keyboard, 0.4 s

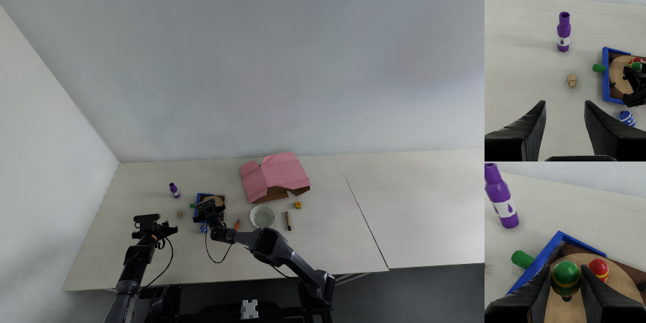R -173 923 463, -41 45 79, 89 1 46, 30. L -327 797 311, -10 71 70, 99 0 14, 40. Camera 987, 1 77 64, 100 -2 0

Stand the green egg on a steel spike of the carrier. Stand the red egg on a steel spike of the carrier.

R> d1 f8 w2 x5 L> x1
